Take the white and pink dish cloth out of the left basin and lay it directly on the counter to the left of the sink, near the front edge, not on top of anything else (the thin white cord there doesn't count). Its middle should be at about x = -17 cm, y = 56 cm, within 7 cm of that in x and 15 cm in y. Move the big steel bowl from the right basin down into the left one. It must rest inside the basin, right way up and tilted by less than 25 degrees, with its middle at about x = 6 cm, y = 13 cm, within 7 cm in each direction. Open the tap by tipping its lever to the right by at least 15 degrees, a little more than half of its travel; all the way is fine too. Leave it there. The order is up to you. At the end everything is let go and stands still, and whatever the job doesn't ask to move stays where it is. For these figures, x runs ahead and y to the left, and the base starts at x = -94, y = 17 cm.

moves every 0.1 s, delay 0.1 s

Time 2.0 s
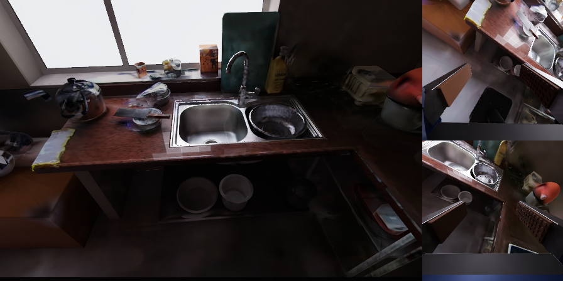C543 R625577328499565576588464532076 L375589320500582557580466549075 E500543

B518496501
B519496501
B519496501
B519496500
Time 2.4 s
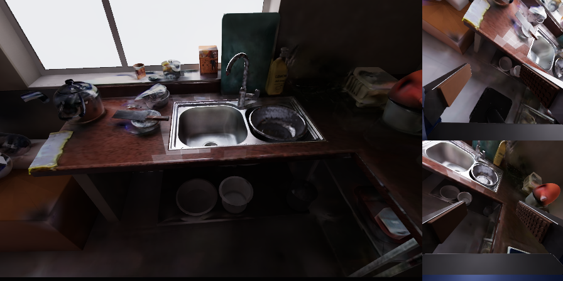C542 R624578331499565576588464532076 L374590322500582557580466549075 E500543

B519496500
B519495501
B518495501
B518495501
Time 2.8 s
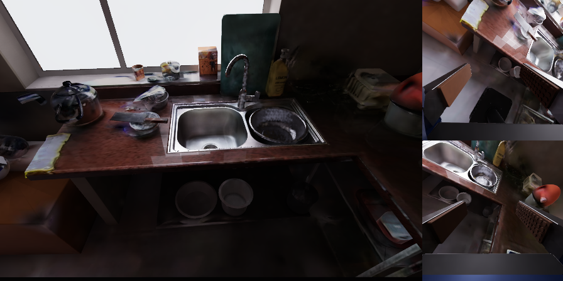C543 R629575333499565576587464532076 L380587323500582557580466549075 E500543

B518496500
B519496500
B519496501
B519496501
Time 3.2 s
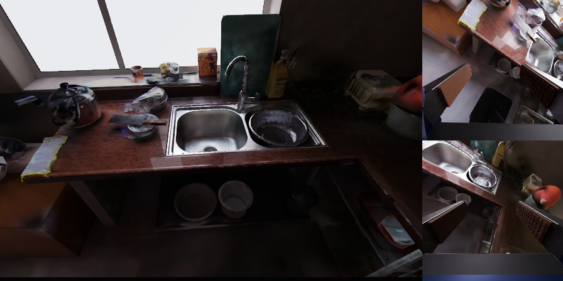C543 R625576329498565576587464533076 L376588319499582557580466550075 E500543

B519496500
B519496501
B518496501
B518496501
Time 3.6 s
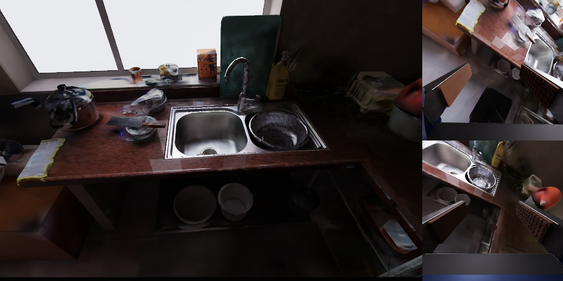C543 R625576332499565576588464531076 L375588325500582557580466549075 E500543

B518496501
B519496501
B519495500
B519495500
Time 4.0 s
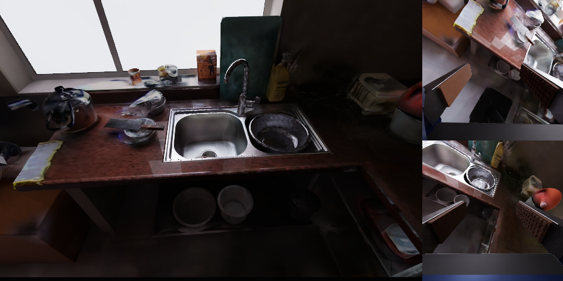C543 R625577328499565576587464532076 L375589319500582557580466549075 E500543

B519495500
B519496501
B518496501
B518496501
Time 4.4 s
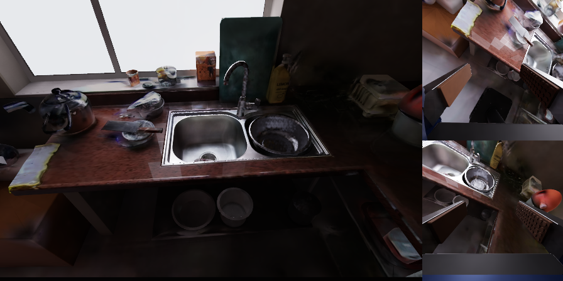C543 R626576331498565576587464532076 L376588321500582557580466550075 E500543

B518496500
B519496501
B519496501
B519496501
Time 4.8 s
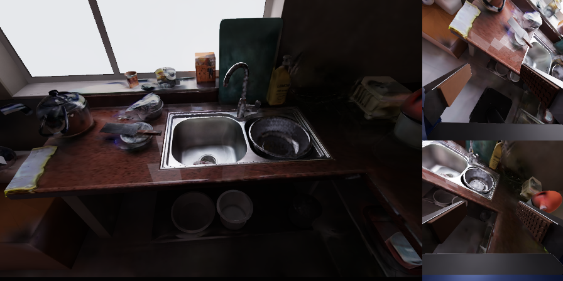C543 R626578328500565576588464531076 L376590322500582557581466548075 E500543

B519496500
B518496500
B518495501
B518495501
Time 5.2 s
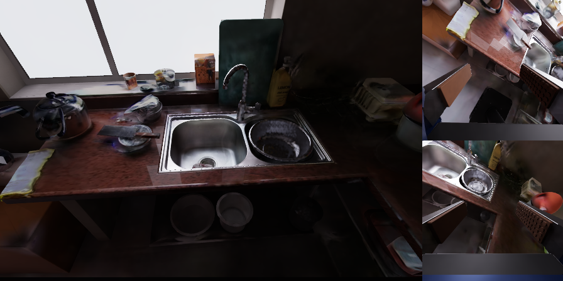C543 R626577330498565576587464533076 L377589320499582557580466550075 E500543

B519495501
B519496501
B519496500
B519496500
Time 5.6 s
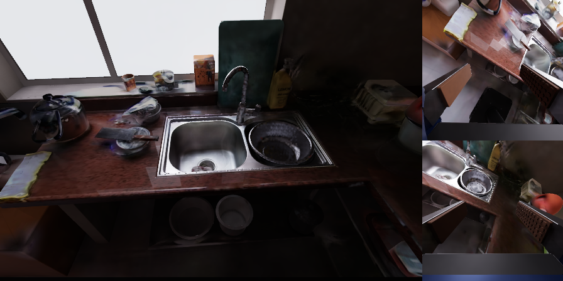C543 R629574326500565576588464531076 L379586320501582557581466548075 E500543

B519496501
B518496501
B518496500
B518496501
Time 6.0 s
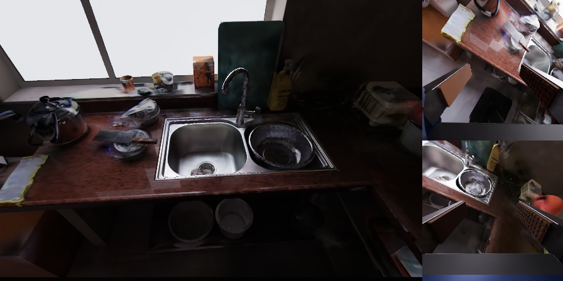C543 R626578330499565576588464531076 L376590324500582557581466548075 E500543

B519496501
B519496500
B519495500
B519495501
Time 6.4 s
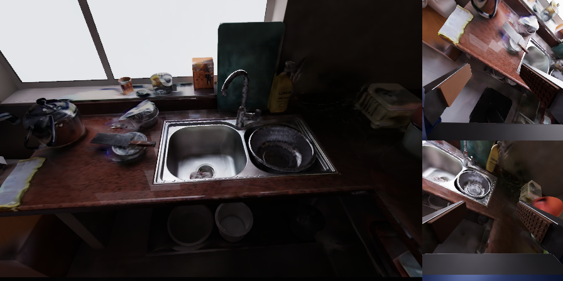C543 R626579329499565576588464532076 L376591321500582557580466549075 E500543

B518495501
B518496501
B518496500
B519496500
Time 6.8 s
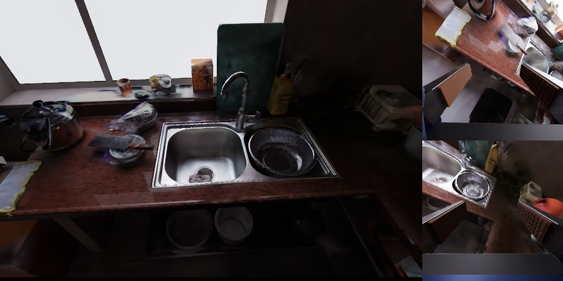C543 R625577329499565576588464532076 L375589321500582557580466549075 E500543

B519496501
B519496501
B519496500
B519496501
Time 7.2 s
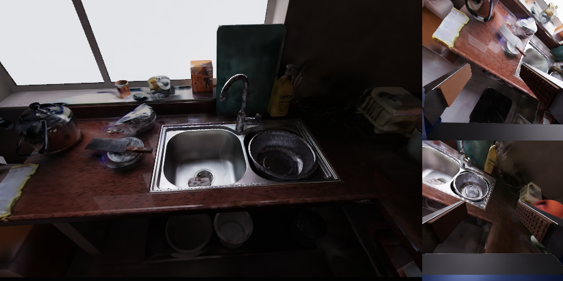C543 R627578330498565576587464533076 L377590319499582557580466550075 E500543

B518496501
B518495500
B518495500
B519495501
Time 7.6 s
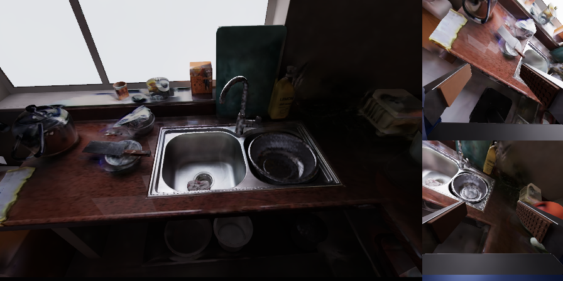C543 R626579334498565576587464533076 L376591322499582557579466550075 E500543

B519496501
B519496501
B519496501
B518496501
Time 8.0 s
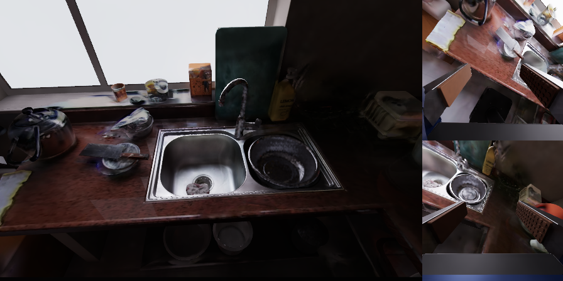C543 R625578327499565576587464532076 L375590318500582557580466549075 E500543

B518496500
B518496500
B519496501
B519496501
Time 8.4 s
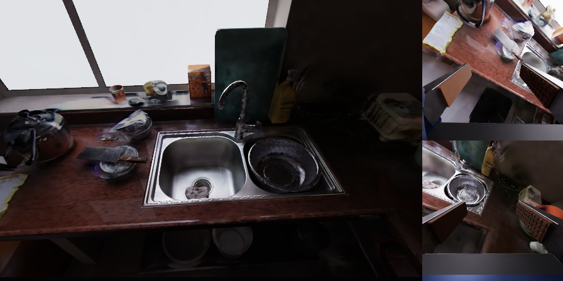C543 R628573331499565576588464532076 L378585324500582557580466549075 E500543

B519496501
B519495500
B519495500
B519495501
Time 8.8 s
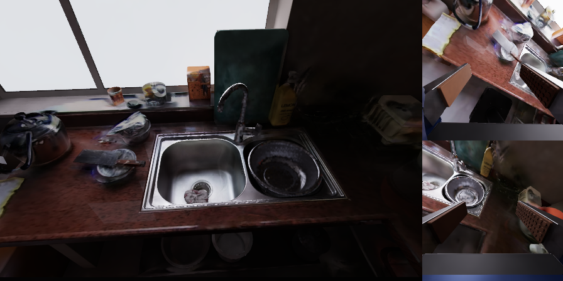C543 R627578330499565576587464532076 L377590321500582557580466549075 E500543

B518496501
B518496500
B518496500
B518496501
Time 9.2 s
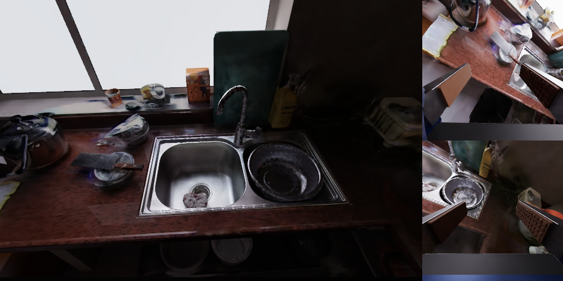C543 R627577330499565576588464532076 L377589321500582557580466549075 E500543

B519496501
B519496501
B519496500
B519496500
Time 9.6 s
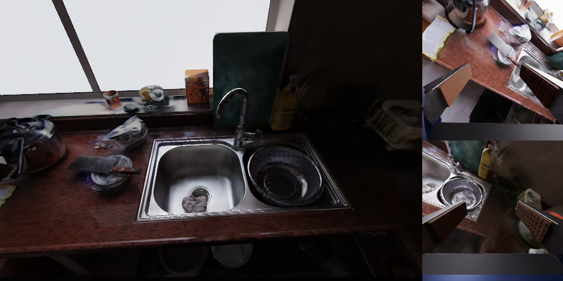C543 R628578331499565576588464532076 L378590322500582557580466549075 E500543

B519495501
B514496501
B509497500
hold
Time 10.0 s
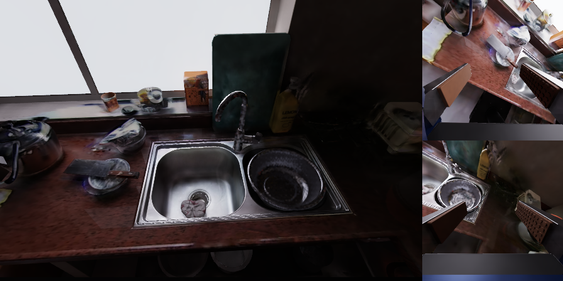C543 R623574329499565576587464532076 L373586320500582557580466549075 E500543

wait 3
L499500500
L497498502500499500500
L495496505500498499500
L492495507499497499500
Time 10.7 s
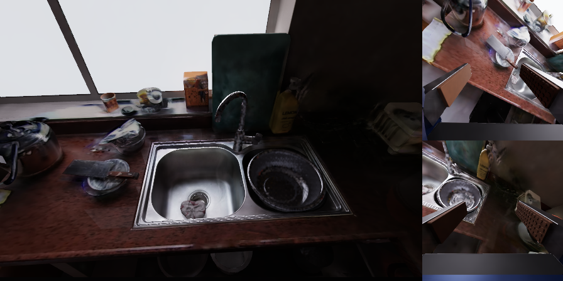C543 R623574329499565576587464532076 L372585320499582557579466550075 E500543

L490493509499495499500
L490491512499495498500
L490490515499494498500
L491490518498493498500
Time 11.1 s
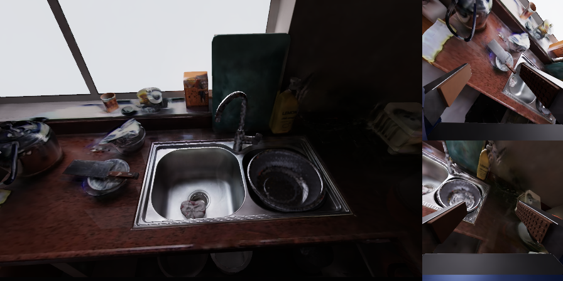C543 R623574329499565576587464532076 L368582325498583556574464556075 E500543

L493489521498494497500
L496489524497493497500
L500490528497492496500
L506492531497493496500
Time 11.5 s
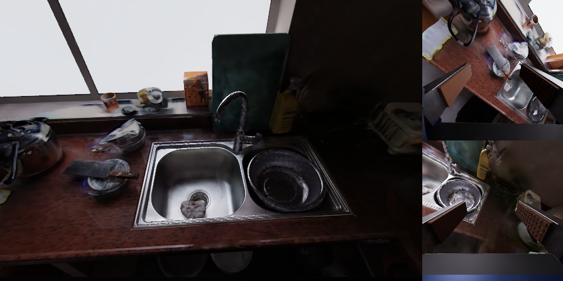C543 R623574329499565576587464532076 L366577334496584554565461566075 E500543

L511495534496492495500
L517499536496492494500
L524505538495492493500
L530511538494491493500
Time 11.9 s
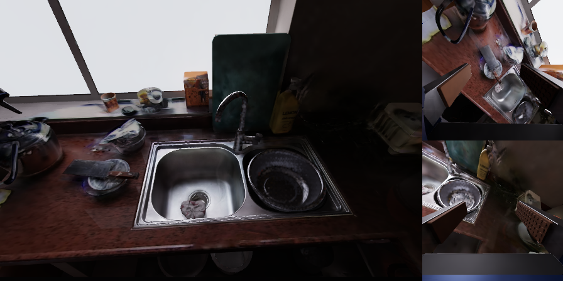C543 R623574329499565576587464532076 L371575349498587549551459575075 E500543

L536517538493491493500
L542524536493491492500
L547531533493491492500
L552537529492491492500
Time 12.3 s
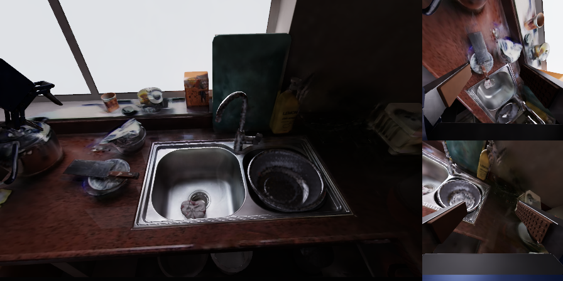C543 R623574329499565576587464532076 L387583366502591541534461585075 E500543

L556543524491490492500
L558548519490490492500
L559552512490490492500
L559554506490490492500
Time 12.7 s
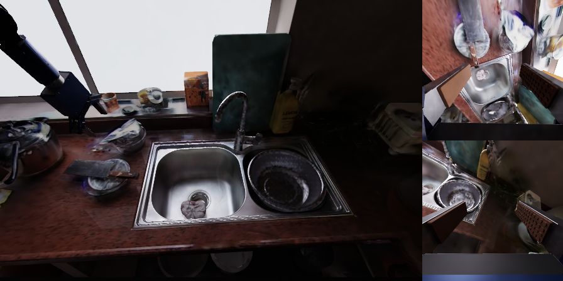C543 R623574329499565576587464532076 L411600376509595530514469594075 E500543

L559554500490490492500
L557553495490490493500
L554552490490491494500
L550548486491492494500
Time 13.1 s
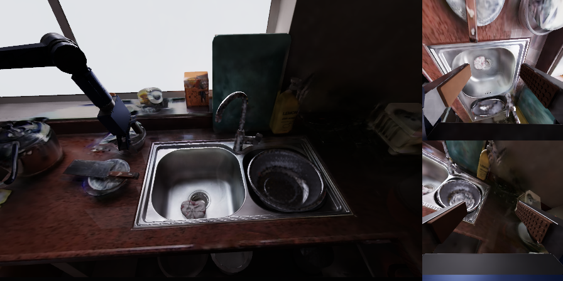C543 R623574329499565576587464532076 L435622376516597519495482598075 E500543

L545543484491492495500
L539538484492493496500
L534532484493494497500
L527526486494495497500
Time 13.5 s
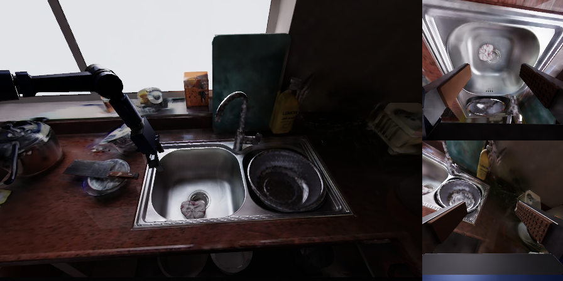C543 R623574329499565576587464532076 L453639370521597509483495598075 E500543

L519518490496497498500
L510510494
L504504497
hold
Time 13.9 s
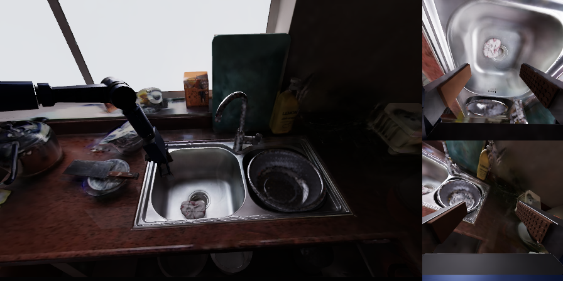C543 R623574329499565576587464532076 L460645367523597505479500598075 E500543

hold
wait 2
L502506503500499500500
L508524507
L514548510500498499500
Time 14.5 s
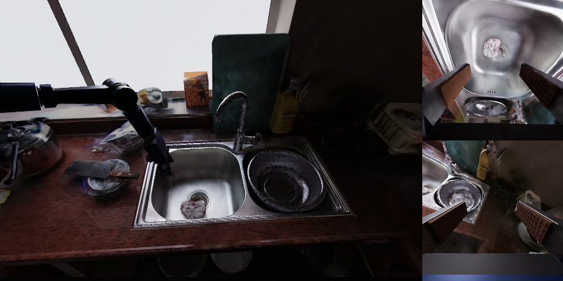C543 R623574329499565576587464532076 L461648368524597506478500598075 E500543

L518567508
L518578502499498500500
L518581495
L516575488499498501500
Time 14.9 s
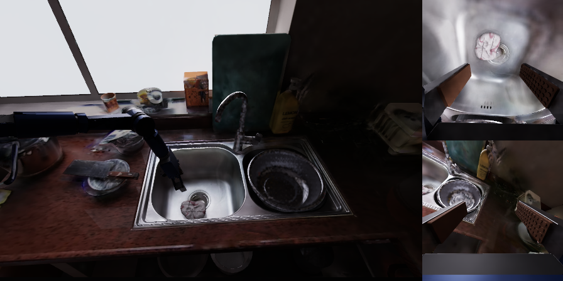C543 R623574329499565576587464532076 L468676372524597507475500597075 E500543

L512560485
L508537488
L503515494
L500503498
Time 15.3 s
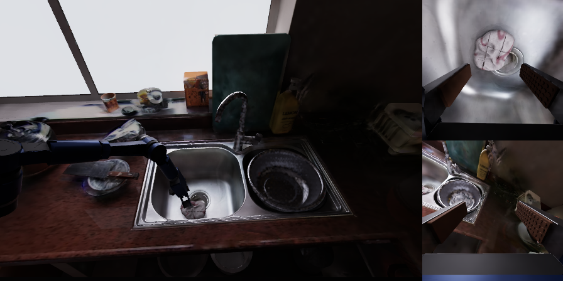C543 R623574329499565576587464532076 L473697367524597506473501596075 E500543

hold
hold
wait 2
L502505499
L504510499
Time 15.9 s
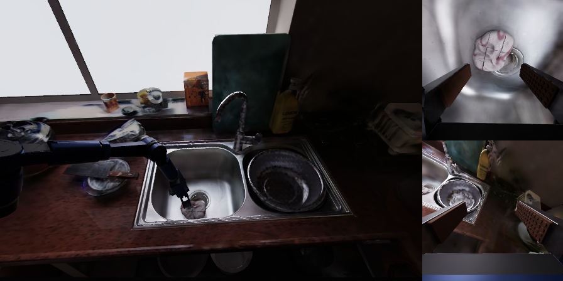C543 R623574329499565576587464532076 L472697367523597506473500596075 E500543

L505512497
L504510497
L503509498
L503509499
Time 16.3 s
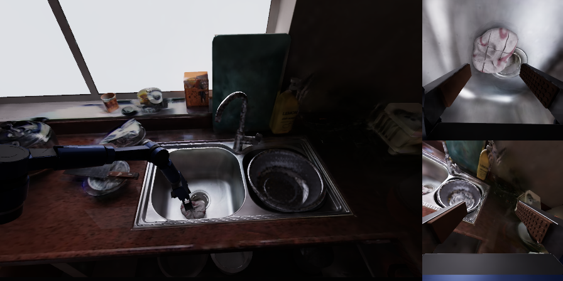C543 R623574329499565576587464532076 L474702367523597506473500596075 E500543

L503509499
L503508499
L502507499
L502506499
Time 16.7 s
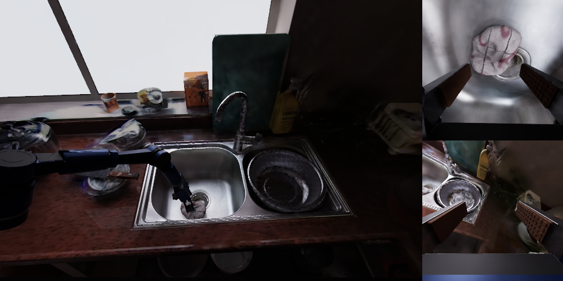C543 R623574329499565576587464532076 L475705367523597506473500596075 E500543

L502505499
L501503499
L501503499
L501504500
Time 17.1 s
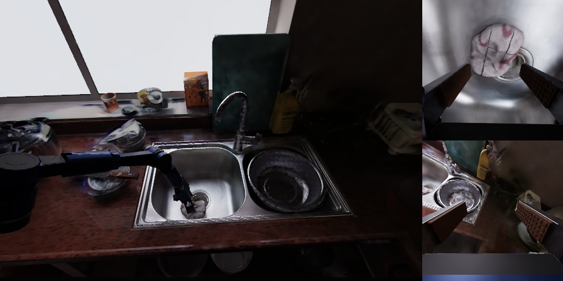C543 R623574329499565576587464532076 L475707367523597506473500596075 E500543

L501505500
L501504500
L501503499
L501503499
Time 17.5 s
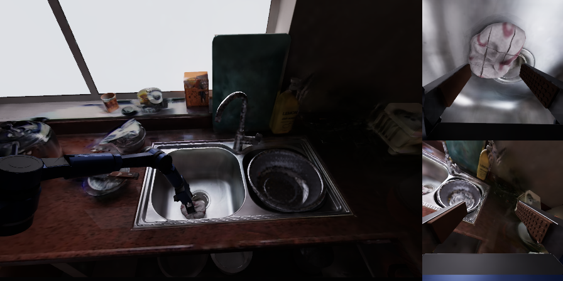C543 R623574329499565576587464532076 L476708367523597506473500596075 E500543

L501503500
L501502500
L501502499
L501503499
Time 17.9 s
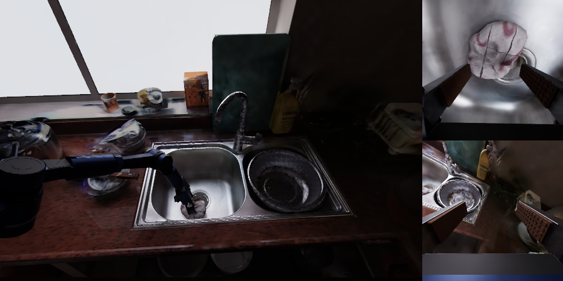C543 R623574329499565576587464532076 L476709367523597506473500596075 E500543

L501503499
L501502500
L501502500
L501503500
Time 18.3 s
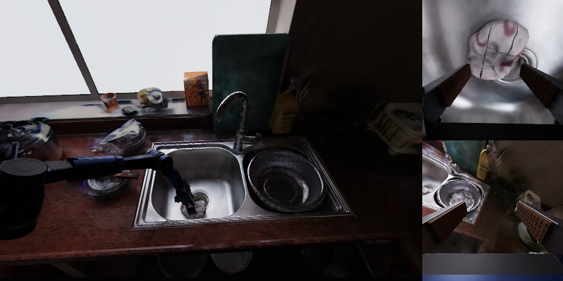C543 R623574329499565576587464532076 L476710367523597506473500596075 E500543

L501503499
L501502499
hold
L500501500500500500460
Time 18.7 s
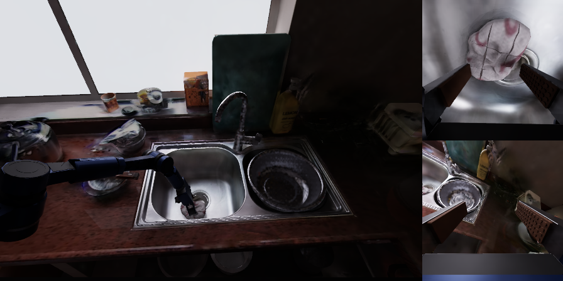C543 R623574329499565576587464532076 L477711367523597506473500596075 E500543

L500501500500500500460
L500500500500500500460
L500500500500500500460
L500501500500500500461
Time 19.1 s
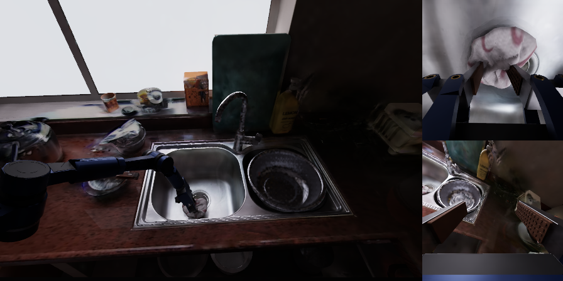C543 R623574329499565576587464532076 L477711367523597506473500596039 E500543

L500500500500500500461
L500500499500500500461
hold
hold
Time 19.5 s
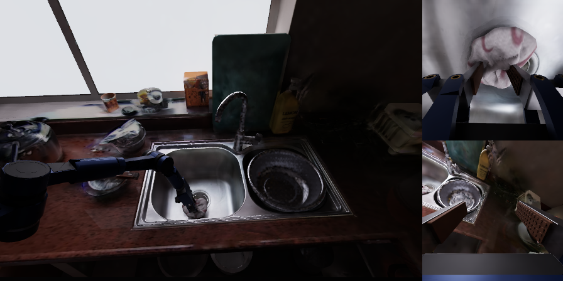C543 R623574329499565576587464532076 L477711367523597506473500596039 E500543

hold
hold
L501494501
L501488502
L501486504
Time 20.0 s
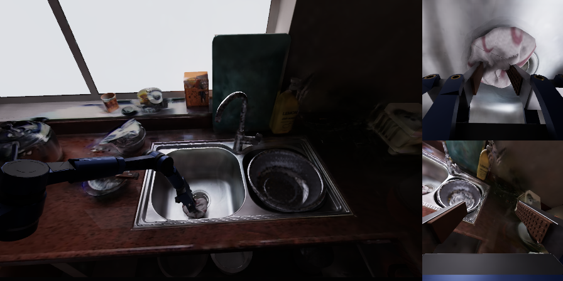C543 R623574329499565576587464532076 L477710367524597507473500596039 E500543

L501487504
L501486503
L501486503
L501485504
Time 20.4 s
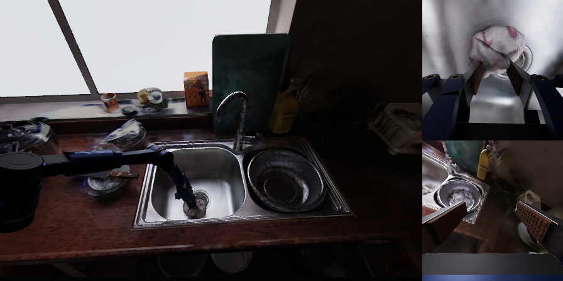C543 R623574329499565576587464532076 L477705368524597507473500596039 E500543

L501486503
L501493502
L501498501
hold
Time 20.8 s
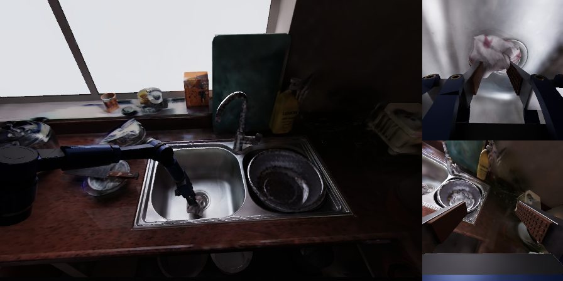C543 R623574329499565576587464532076 L478701369524597507473500596039 E500543

hold
hold
hold
hold
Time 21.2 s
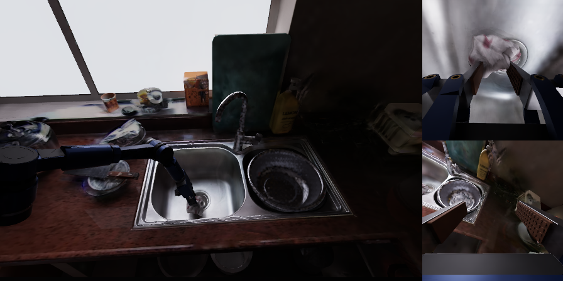C543 R623574329499565576587464532076 L478701369524597507473500596039 E500543

L500495500
L501482500
L500465500498500501490
L498450500498501502490
L496438498499501503490
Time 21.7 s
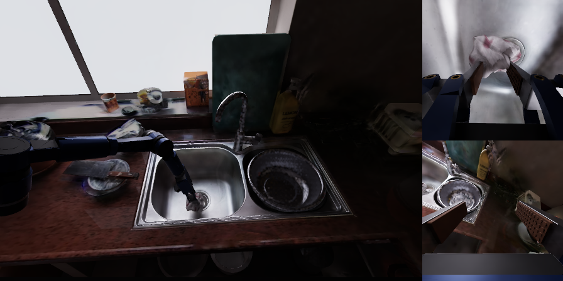C543 R623574329499565576587464532076 L478690368522597505473502596039 E500543

L491430493499501504490
L485427488499501505490
L479428485501500506490
L475432483502500507490
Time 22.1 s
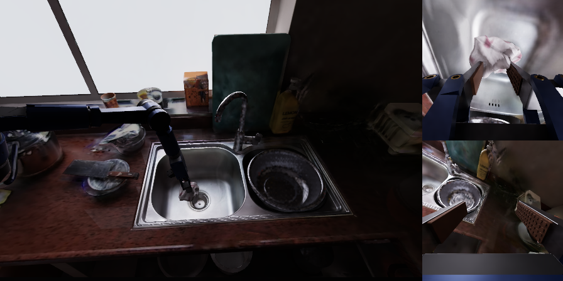C543 R623574329499565576587464532076 L473662363515599502474502596039 E500543

L473440482502500507490
L475451483503500506490
L480464487503500504490
L488479493
